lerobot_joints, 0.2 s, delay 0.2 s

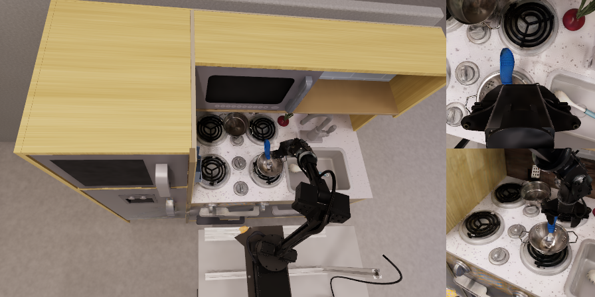R joints -18 12 30 23 33 -53, 317 -77 169, 30 9 -95, 27 -96 -1, 40. Camera -1 250 1005, 37 -14 -92, -5 -99 13
{"j1.pos": -18.3, "j2.pos": 12.2, "j3.pos": 30.1, "j4.pos": 23.0, "j5.pos": 33.5, "j6.pos": -52.8, "grip.pos": 71}

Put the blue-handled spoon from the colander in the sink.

{"j1.pos": -13.1, "j2.pos": 12.2, "j3.pos": 28.3, "j4.pos": 19.3, "j5.pos": 32.5, "j6.pos": -42.0, "grip.pos": 72}
